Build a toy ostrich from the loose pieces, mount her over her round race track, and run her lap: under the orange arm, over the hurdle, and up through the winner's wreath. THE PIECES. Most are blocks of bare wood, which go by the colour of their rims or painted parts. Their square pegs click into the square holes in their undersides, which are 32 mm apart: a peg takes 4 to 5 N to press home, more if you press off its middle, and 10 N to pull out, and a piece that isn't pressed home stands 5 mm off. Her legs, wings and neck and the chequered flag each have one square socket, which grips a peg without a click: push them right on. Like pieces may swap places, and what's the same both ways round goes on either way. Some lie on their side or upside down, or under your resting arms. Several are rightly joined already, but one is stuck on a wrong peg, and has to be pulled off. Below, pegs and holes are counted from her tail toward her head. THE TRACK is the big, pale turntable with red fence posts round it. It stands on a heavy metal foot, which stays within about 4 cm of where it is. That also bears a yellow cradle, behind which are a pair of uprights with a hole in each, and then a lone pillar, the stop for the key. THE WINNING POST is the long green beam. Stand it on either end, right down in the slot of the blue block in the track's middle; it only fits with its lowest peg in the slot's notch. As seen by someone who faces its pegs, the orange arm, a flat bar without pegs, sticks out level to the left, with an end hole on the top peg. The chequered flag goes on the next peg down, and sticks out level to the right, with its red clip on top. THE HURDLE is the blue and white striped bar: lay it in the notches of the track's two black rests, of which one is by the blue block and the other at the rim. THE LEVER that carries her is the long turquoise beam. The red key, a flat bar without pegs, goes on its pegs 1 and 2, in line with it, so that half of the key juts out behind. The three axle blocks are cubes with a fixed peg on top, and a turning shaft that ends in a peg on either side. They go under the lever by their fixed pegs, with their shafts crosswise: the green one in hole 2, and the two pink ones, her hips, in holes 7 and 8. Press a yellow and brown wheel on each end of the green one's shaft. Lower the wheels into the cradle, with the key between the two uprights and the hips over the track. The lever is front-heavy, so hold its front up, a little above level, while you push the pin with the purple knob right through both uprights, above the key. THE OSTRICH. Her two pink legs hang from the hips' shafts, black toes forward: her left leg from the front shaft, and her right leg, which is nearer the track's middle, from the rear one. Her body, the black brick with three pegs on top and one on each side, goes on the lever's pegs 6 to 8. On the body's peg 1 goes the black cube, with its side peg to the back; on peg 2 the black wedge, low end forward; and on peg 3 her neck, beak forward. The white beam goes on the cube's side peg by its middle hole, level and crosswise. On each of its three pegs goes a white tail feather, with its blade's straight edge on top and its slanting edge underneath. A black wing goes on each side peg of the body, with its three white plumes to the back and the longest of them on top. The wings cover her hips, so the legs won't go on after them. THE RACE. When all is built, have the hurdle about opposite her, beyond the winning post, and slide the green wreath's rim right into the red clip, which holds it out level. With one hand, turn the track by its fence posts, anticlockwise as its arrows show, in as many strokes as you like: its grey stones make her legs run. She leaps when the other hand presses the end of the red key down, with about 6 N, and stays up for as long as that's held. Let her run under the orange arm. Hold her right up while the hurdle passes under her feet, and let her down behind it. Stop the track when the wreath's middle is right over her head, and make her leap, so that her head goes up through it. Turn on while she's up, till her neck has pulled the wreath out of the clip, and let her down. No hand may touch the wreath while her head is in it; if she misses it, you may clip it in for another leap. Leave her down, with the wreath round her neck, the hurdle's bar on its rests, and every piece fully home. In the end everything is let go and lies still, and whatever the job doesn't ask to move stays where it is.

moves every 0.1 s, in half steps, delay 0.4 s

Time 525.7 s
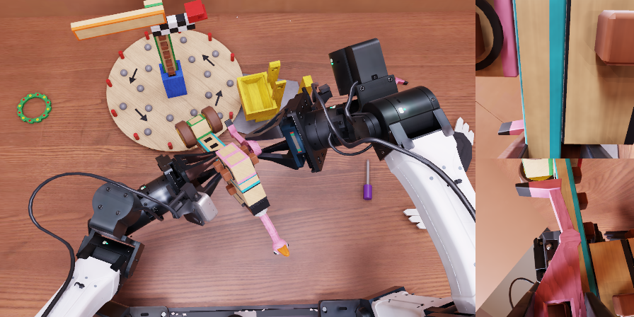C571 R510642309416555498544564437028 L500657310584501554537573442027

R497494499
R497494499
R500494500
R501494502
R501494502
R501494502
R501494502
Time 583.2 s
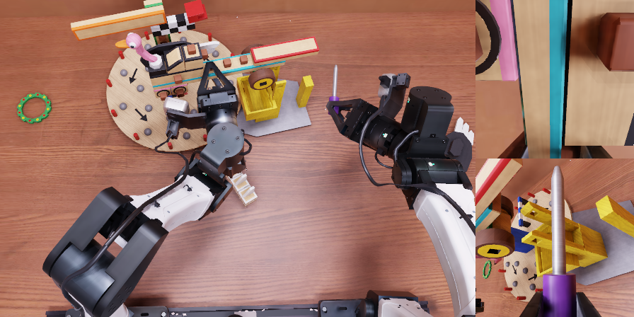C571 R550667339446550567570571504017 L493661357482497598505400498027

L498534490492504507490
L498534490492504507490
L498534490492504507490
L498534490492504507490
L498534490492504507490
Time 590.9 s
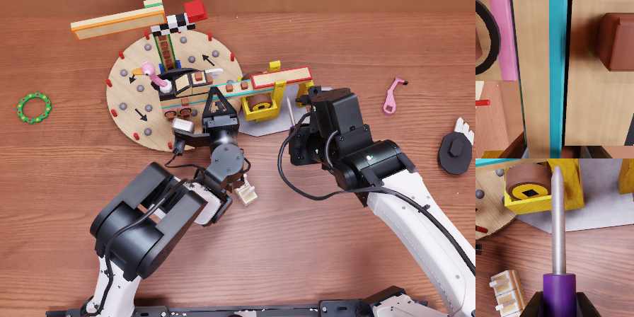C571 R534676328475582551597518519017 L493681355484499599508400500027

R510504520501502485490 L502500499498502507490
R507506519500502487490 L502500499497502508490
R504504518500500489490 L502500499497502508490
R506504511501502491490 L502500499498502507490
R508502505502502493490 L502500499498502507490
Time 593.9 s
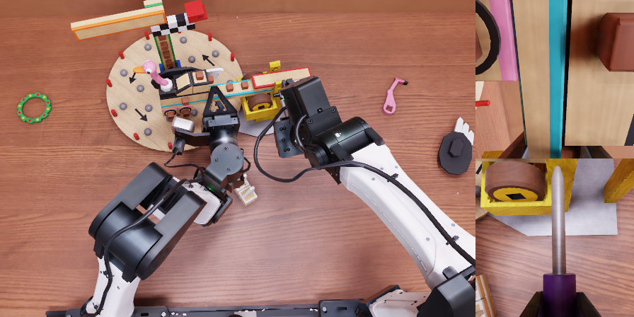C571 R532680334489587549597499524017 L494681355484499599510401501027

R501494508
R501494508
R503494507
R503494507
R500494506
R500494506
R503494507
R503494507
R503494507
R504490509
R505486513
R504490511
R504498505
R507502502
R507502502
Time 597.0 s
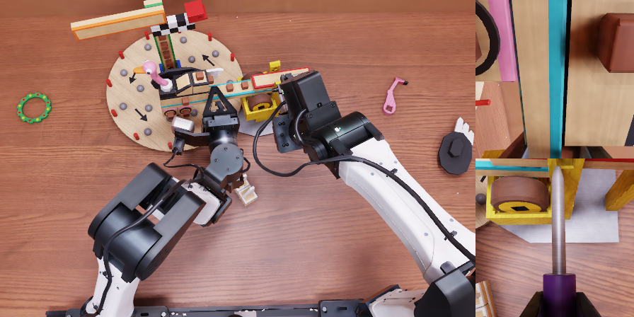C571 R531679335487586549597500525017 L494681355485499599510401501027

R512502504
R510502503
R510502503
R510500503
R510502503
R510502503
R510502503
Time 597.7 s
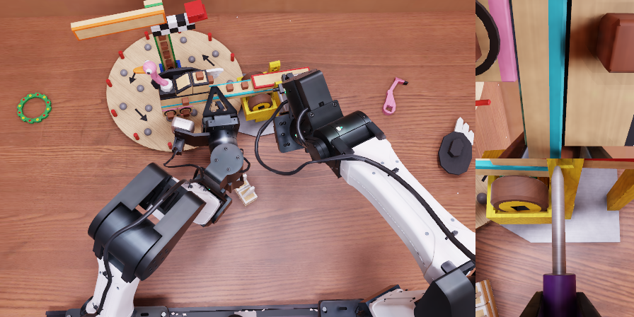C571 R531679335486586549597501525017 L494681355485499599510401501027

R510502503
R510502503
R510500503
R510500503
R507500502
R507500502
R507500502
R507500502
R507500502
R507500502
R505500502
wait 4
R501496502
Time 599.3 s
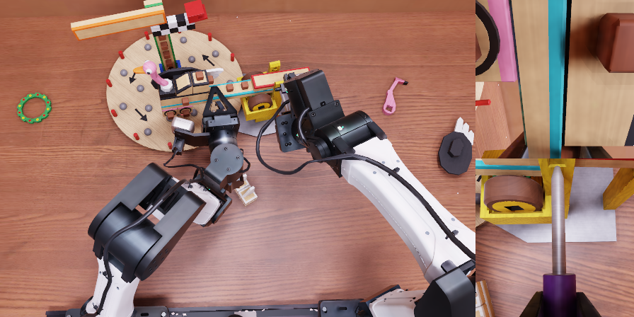C571 R532679336488586549597501524017 L494681355485499599510401501027

R499494503
R498492505
R497490508503500501490
R495490510
R496492512
R493492515
R493492520
R490494525
R490494530
R490494530
R490496530
R490496530
R490496530
R490496530
R490496530
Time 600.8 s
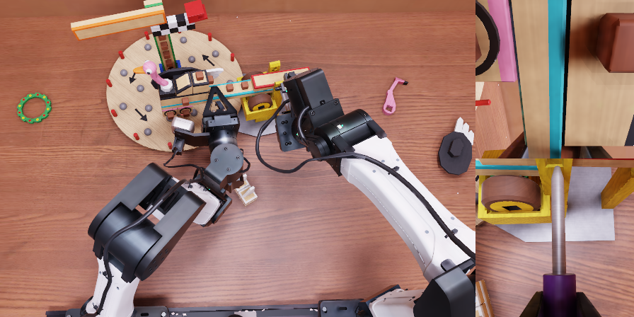C571 R532679336488587548597500523017 L494681355485499599510401501027

R490496530
R490496530
R490496530
R490496530
R490496530
R490496530
R490496530
R495498510503500501490
R498498494500500500490
R503500484
R503500480
R500492472
R491482469500494504490
R485480471498492505490
R484488474495492504490
R483494478495492504490
R482492487498492505490
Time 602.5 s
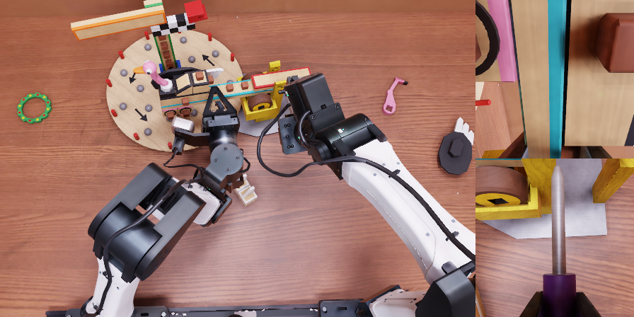C571 R535679334491586550598498520017 L494681355485499599510401501027

R481492494498492505490
R481492494498490505490
R477492500498490505490
R474492505498490505490
R474492505498490505490
R476490505498490505490
R477490502498490505490
R477490500498490505490
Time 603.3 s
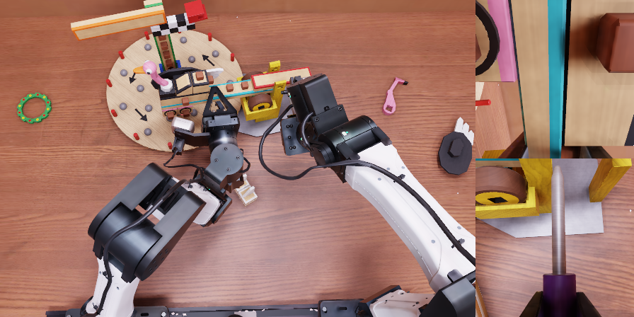C571 R535679334492587549598498519017 L494681355485499599510401501027

R478490500498490505490
R478490498498490505490
R478490498498490505490
R478490498498490505490
R478490498498490505490
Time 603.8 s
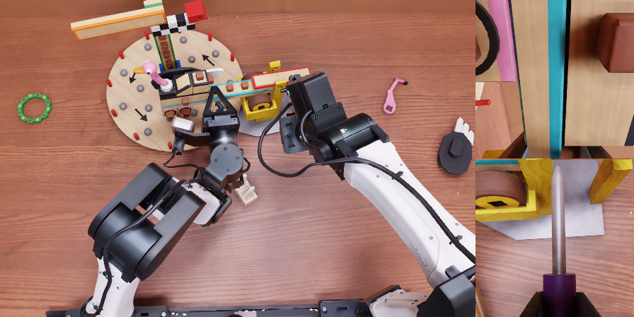C571 R535679335492587549598498519017 L494681355485499599510401501027

R478490498498490505490
R478494498498490505490
R481500494495492504490
R487502494496494501490
R490502495496494501490
R490500495
R490500497
R492502495
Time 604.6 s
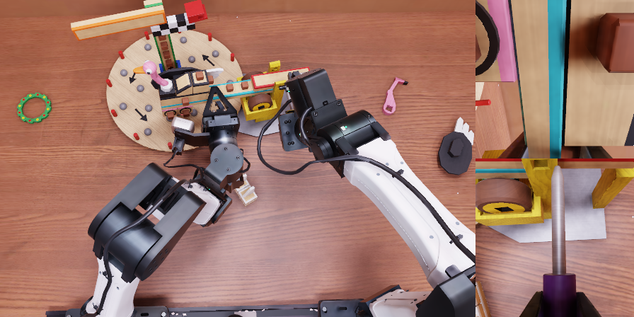C571 R534677335491587549598499521017 L494681355485499599510401501027

R492502495
R492502495
R492502495
R492502495
R492502497
R495500498
R495500498
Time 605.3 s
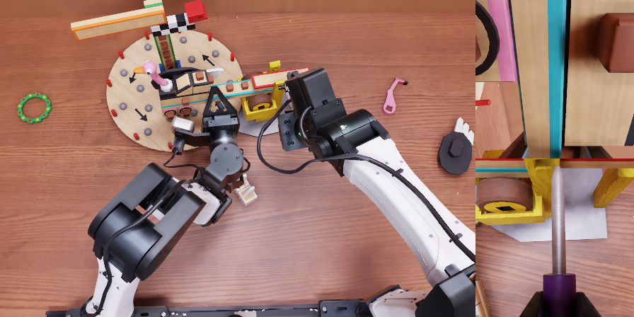C571 R534677335490587549598499522017 L494681355485499599510401501027

R496498500
R496498500
hold
hold
hold
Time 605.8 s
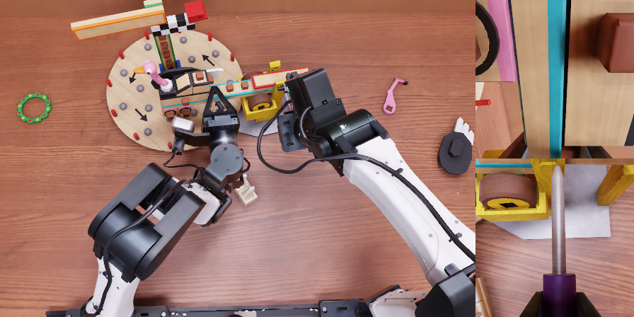C571 R533677335489587548597500523017 L494681355485499599510401501027

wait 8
R497500499499500503490
R495502498500498504490
R495502498
hold
hold
hold
hold
hold
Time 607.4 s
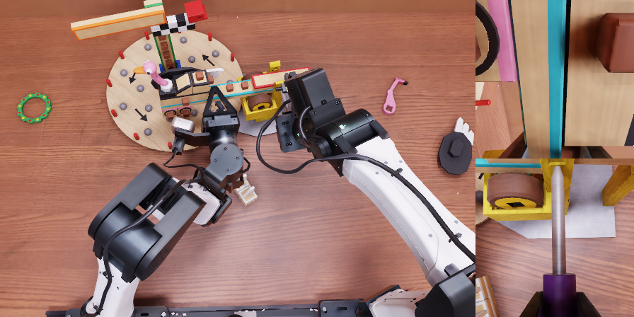C571 R532677334487587547597501524017 L494681355485499599510401501027

R503502497
R503504497
R503504497
R502502499
R501502502
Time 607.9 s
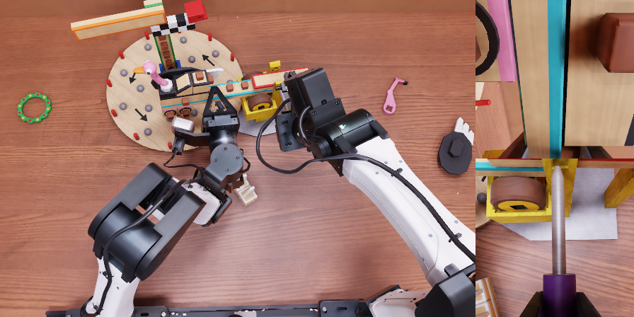C571 R532677335487587548597502524017 L494681355485499599510401501027

R500502506
R500502511
R499502515
R498500518
R498494518
R497490516
R499488513
R499490513
R499490515
R499490515
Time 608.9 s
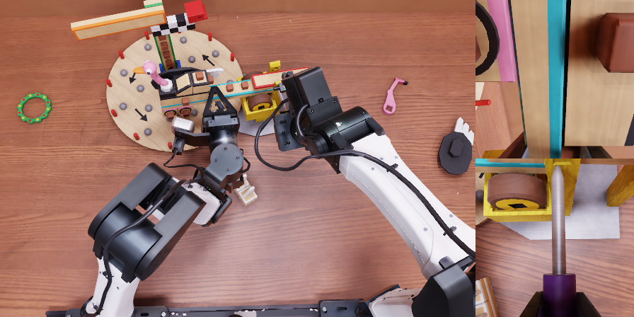C571 R531679335487588546597502524017 L494681355485499599510401501027

R499490513
R499490513
R499490513
R501490515
R501490515
R499490513
R496490512
R499478513505502502490
R501466515510504505490
R500456517514504508490
R500448517518504508490
R500448517518502508490
R500448517516502509490
R500450517516502509490
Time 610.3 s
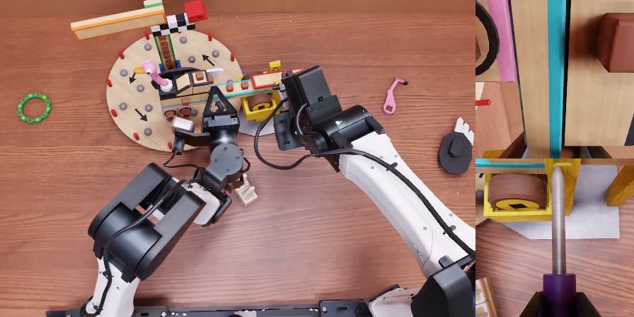C571 R531679335487588546597502524017 L494681355485499599510401501027

R500450517515504507490
R500452517515504507490
R500450517517504506490
R500450517515502507490
R500450517515502507490
R500450517516502509490
R500450517515504507490
R500450517515504507490
R500450517517504506490
R500450517515502507490
R500500500500500500490
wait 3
R506494493
R511488485497502499490
R518480478
R521470475
R518460480
R516458485508502503490
R512466491507502502490
R510478492
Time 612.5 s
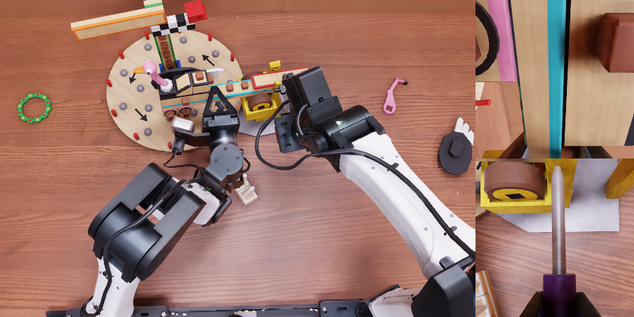C571 R533679333488589543597501524017 L494681355485499599510401501027

R507488497
R505492502
R503492503
R501496508503502501490
R500502511
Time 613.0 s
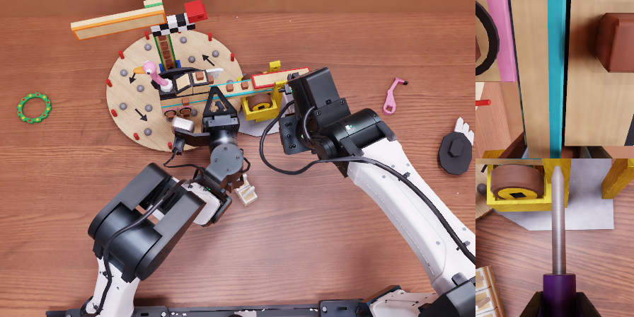C571 R533675332487588546597502524017 L494681355485499599510401501027

R499504509
R502506506
R503502503
R503500503
R503500503
R503500503
hold
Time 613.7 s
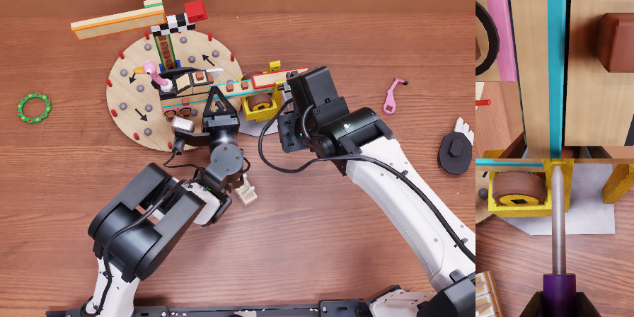C571 R533675333487588546597502524017 L494681355485499599510401501027

R503500501
R503500503
R503500503
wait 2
R503498501
hold
R504500500
hold
R503504503
R502508506
R503512507
R503514507
R503512503
R504510500
R504506499
R504506499
R503506497
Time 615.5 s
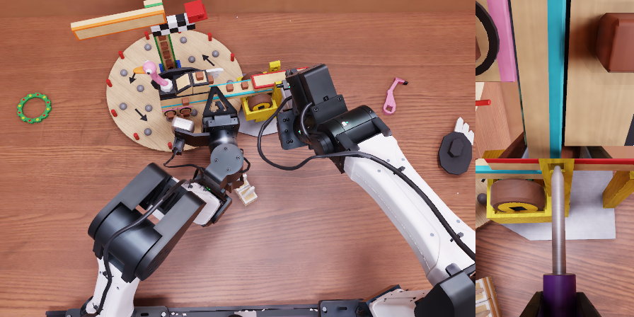C571 R532676335487587547597502524017 L494681355485499599510401501027

R503506497
R503506497
R503506497
R503506497
R503506497
R503506497
R503506497
R503506497
R502508499
R501510502
R500508506
R497506510500500500490
R494498513503500503490
R494490517506500504490
R494488517505500502490
R494488519
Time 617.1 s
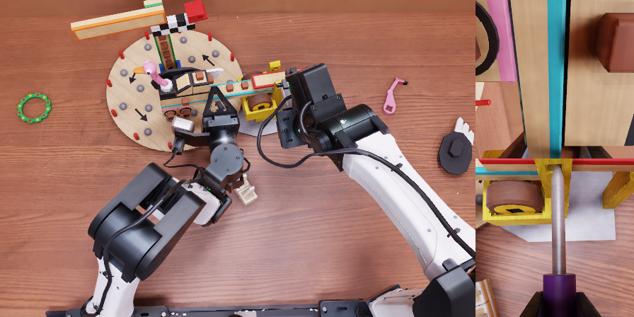C571 R532678336487588547597502523017 L494681355485499599510401501027

R493484522505500502490
R494484524507502502490
R495482526507500502490
R495482521
R496484518
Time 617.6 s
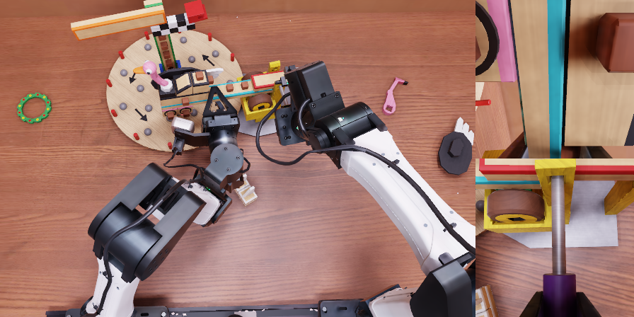C571 R531678338486587548597503523017 L494681355485499599510401501027

R497484514
R496484512
R498482511
R498482511
R498484511
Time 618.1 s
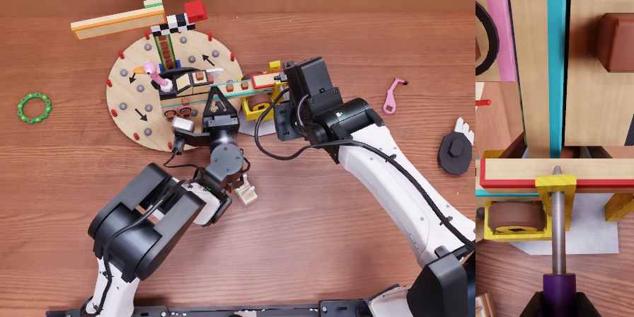C571 R531678340486586549597503523017 L494681355485499599510401501027

R498484511
R498482511
R498482511
R498484511
R498482511
R498484511
R498484511
R496484517
R495484521
R495486526
R493486526
R493486526
R493486526
R493486526
R493486526
R493486526
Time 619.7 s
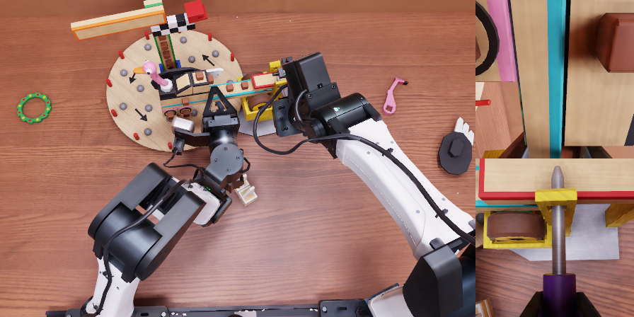C571 R530678343486586549597503523017 L494681355485499599510401501027

R495484526
R495484526
R495486526
R494486519
R497486514
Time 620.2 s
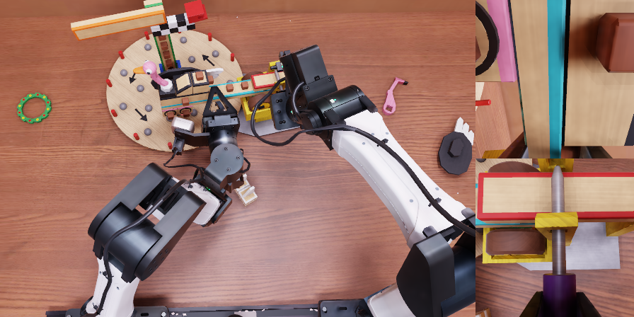C571 R529678347486586549597503523017 L494681355485499599510401501027

R497486510
R497486510
R497486510
R497486510
R497486510
